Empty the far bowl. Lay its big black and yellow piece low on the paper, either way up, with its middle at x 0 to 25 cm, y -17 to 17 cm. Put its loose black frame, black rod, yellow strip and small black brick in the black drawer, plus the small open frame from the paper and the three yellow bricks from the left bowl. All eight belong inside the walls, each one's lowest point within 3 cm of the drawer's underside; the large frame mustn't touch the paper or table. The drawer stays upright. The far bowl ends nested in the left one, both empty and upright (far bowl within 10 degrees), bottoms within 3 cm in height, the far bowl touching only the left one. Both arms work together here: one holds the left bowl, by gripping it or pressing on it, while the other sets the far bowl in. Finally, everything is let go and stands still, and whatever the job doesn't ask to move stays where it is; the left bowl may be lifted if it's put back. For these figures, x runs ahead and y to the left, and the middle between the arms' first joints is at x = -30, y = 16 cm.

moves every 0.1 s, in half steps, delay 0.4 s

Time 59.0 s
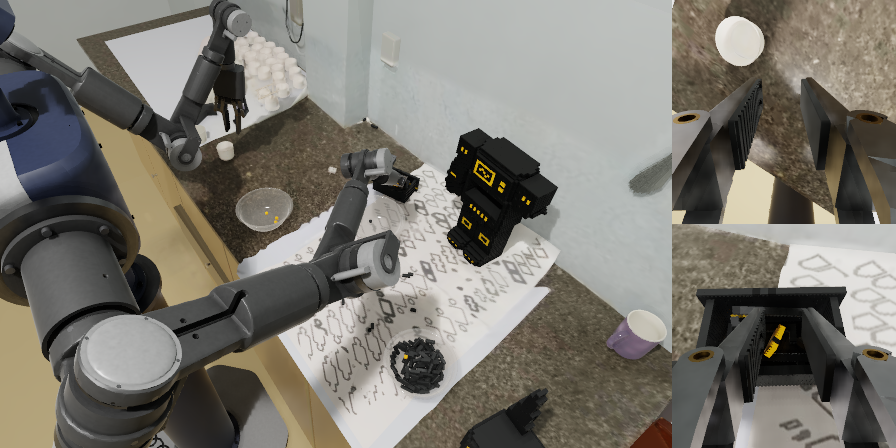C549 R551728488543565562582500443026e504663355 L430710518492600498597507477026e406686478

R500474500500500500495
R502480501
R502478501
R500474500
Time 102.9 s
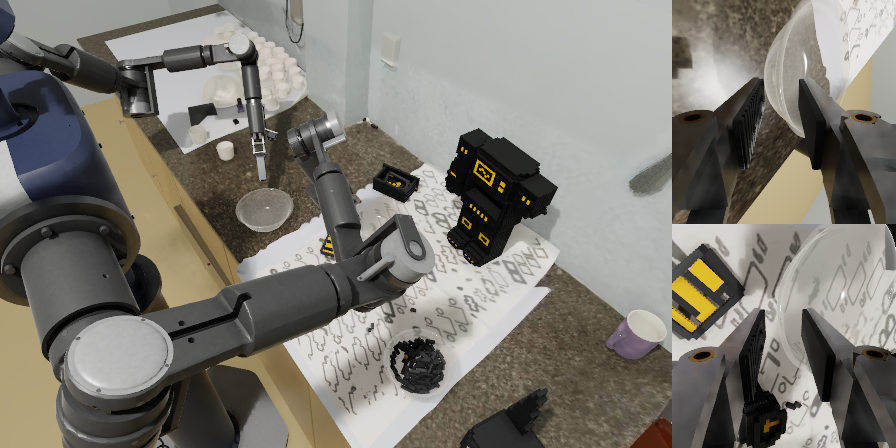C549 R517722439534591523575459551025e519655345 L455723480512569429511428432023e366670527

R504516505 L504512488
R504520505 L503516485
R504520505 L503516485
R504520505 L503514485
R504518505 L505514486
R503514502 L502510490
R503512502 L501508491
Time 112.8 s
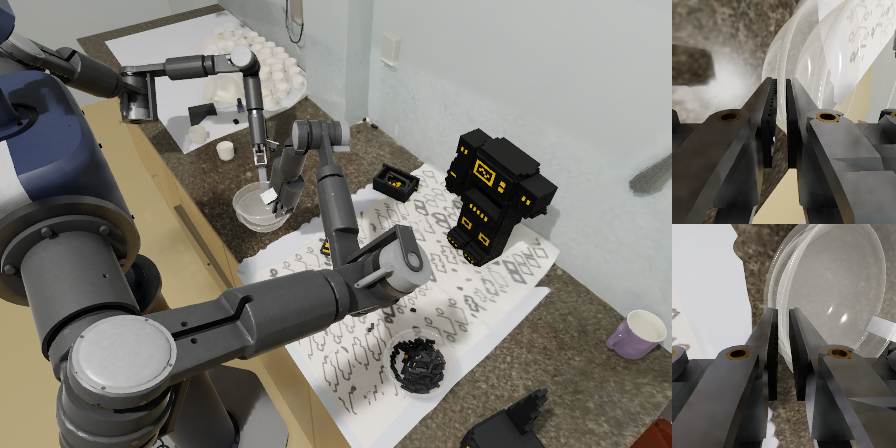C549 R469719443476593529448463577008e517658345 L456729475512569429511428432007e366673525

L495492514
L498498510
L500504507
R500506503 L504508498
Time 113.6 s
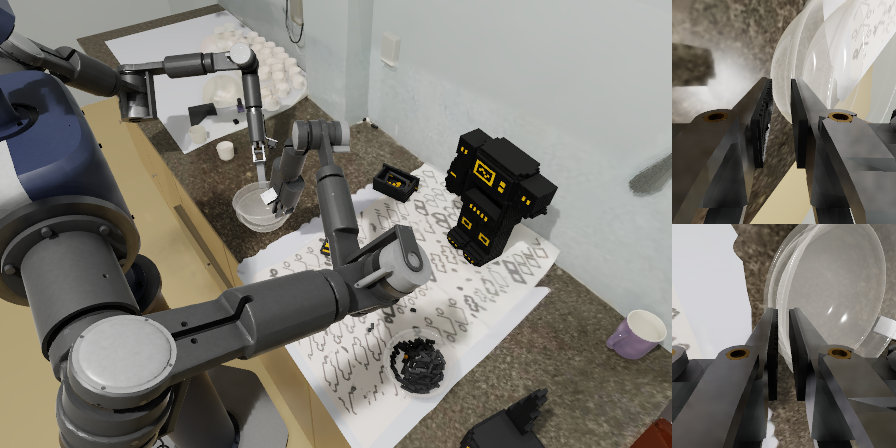C549 R469720444476593529448463577008e517658345 L455728477512569429511428432012e365672526

hold
R500502500500500500514
R500502500500500500512
R500500497500500500509
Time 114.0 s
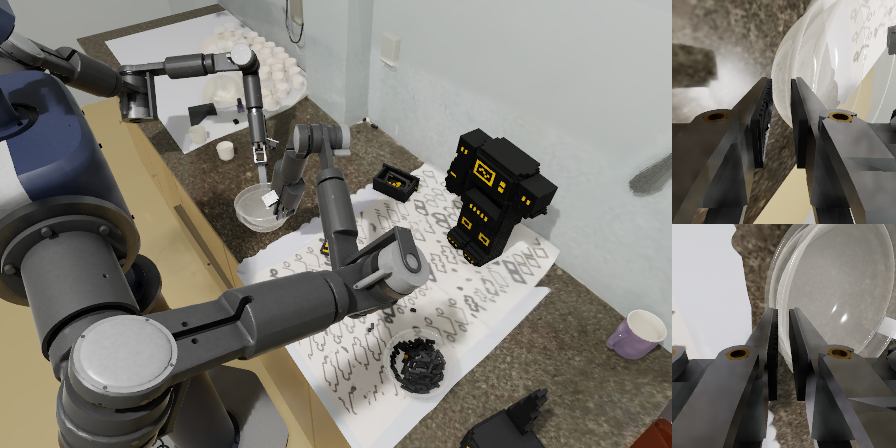C549 R469722444476593529449463577008e516659345 L456729477512570429511428431012e366673525

hold
hold
hold
hold
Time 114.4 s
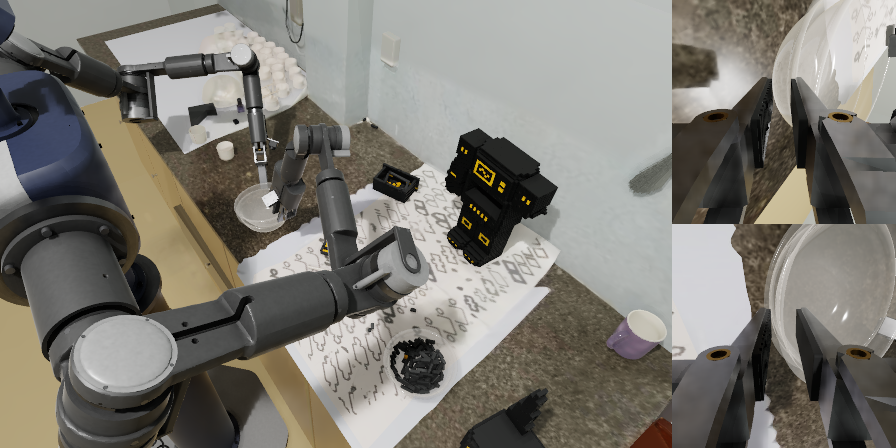C549 R469722444476593529449463577018e516660345 L456729477512570429511428431012e366673525

hold
R504490498 L498496506
R506480495 L498492513
R505486496 L499496512
R505484496 L499490512
R505478496 L497482515
R505474496500500500509 L497476518500500500509
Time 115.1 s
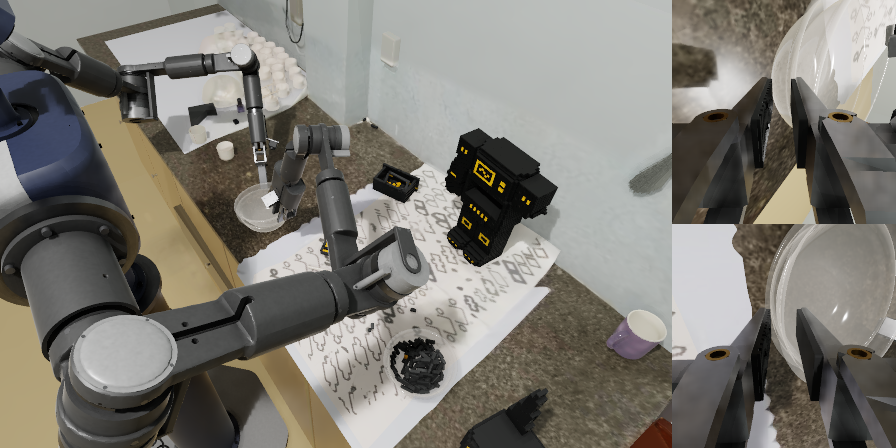C549 R469722444476593529448463577018e517659345 L455729477512569429511428432012e366673526

R505474496500500500509 L499476516500500500509
R503484500502500501507 L502484511500500500506
R503484500500500500511 L500484510500500500517
R504478498500500500510 L499476512500500500517
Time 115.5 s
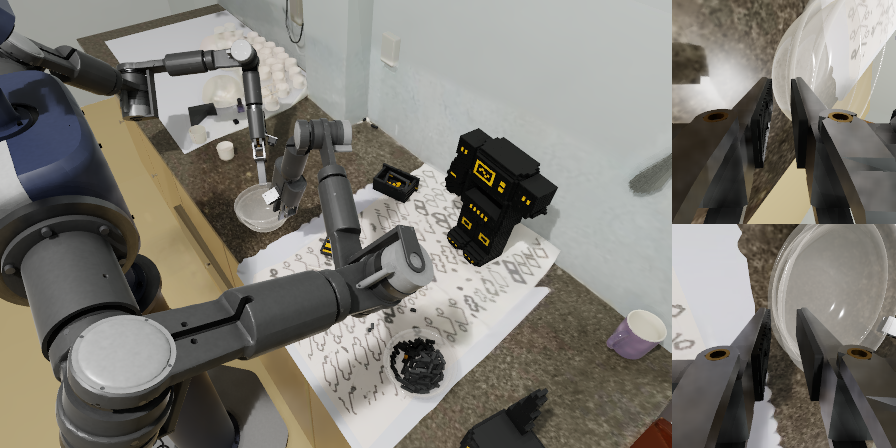C549 R470718443476593528448463577019e518658345 L455726479511569429511428432013e366671526

R503482500500500500507 L500484510501500498512
R500492500500500500511 L502494504
R500494500500500500510
R500494500500500500507
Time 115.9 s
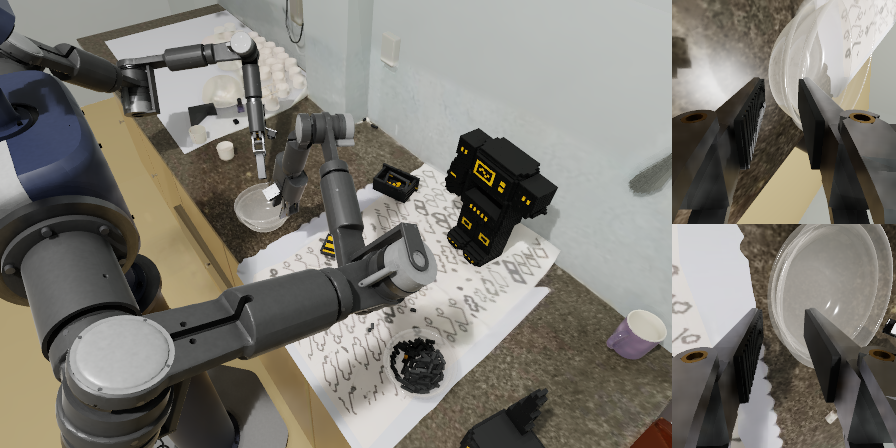C549 R471714442476593528448463577031e519656345 L454722482511569428511428432027e366669527

R502494501
R502494501
R500496500
R500496500
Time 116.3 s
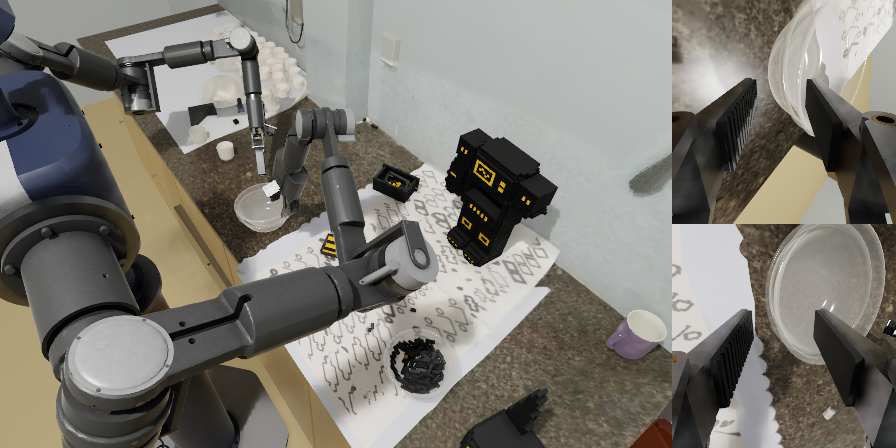C549 R471712442476593528449463577042e519654345 L454721483511569429511428432033e366668528

R500494500e507488497
R500494500e507488497
R503494500
R501496498
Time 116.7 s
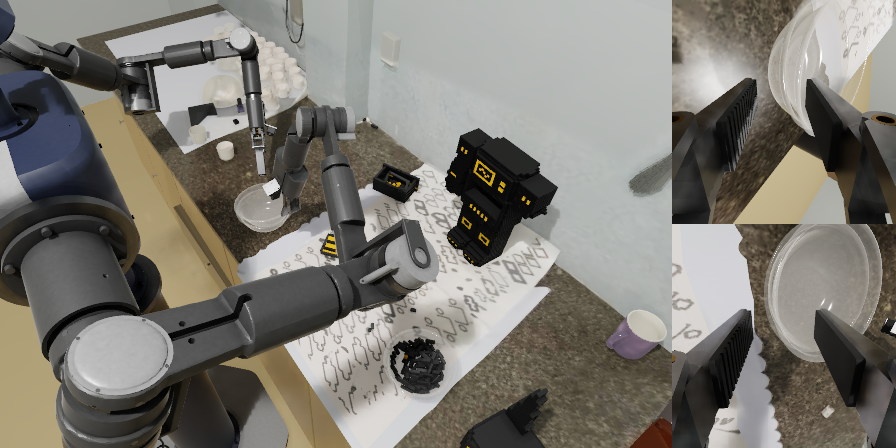C549 R471711442476593528449463577043e520653345 L454721483511569429511428432033e366668528

R501498498
R502498501
hold
hold
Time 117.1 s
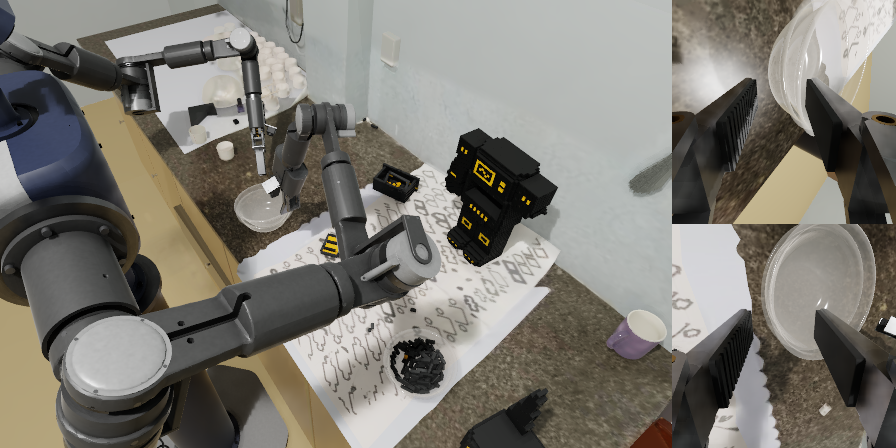C549 R471709442476593529449463577043e520652345 L454721483511569429511428432033e366668528

hold
hold
hold
hold
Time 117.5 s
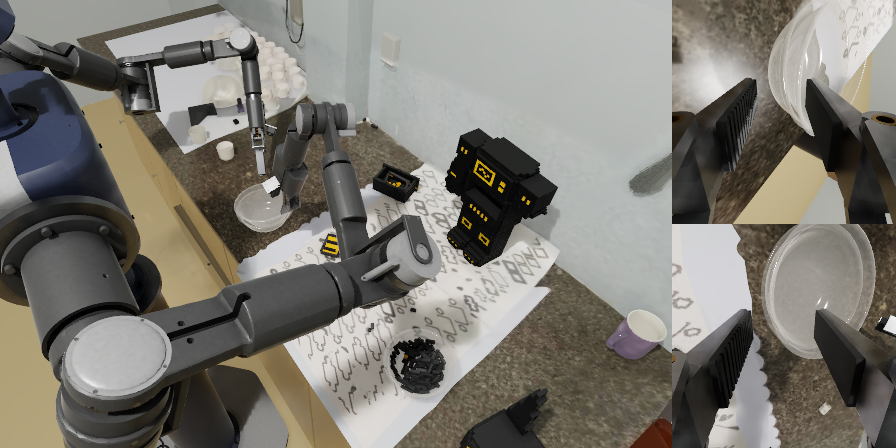C549 R471709442476593529449463577043e520652345 L454721483511569429511428432033e366668528

hold
hold
hold
hold
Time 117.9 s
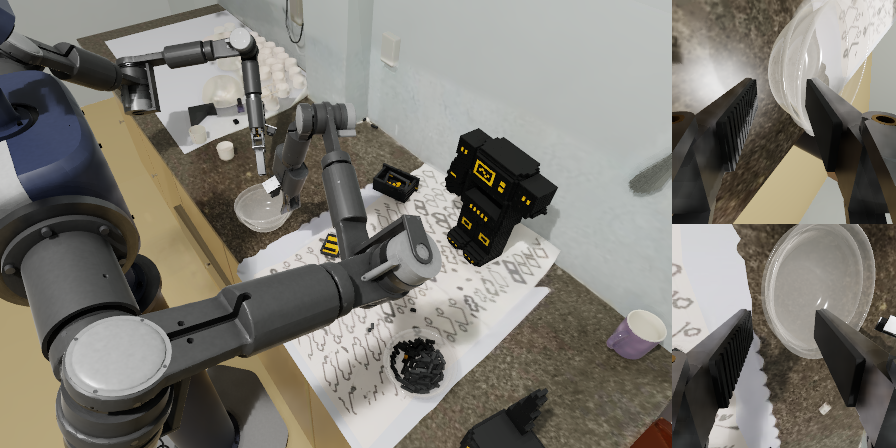C549 R471709442476593529449463577043e520652345 L454721483511569429511428432033e366668528

hold
hold
hold
hold
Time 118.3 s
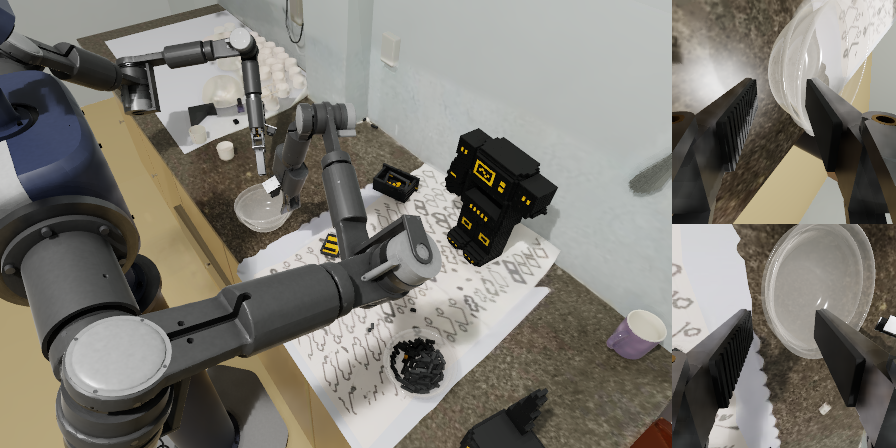C549 R471709442476593529449463577043e520652345 L454721483511569429511428432033e366668528

done
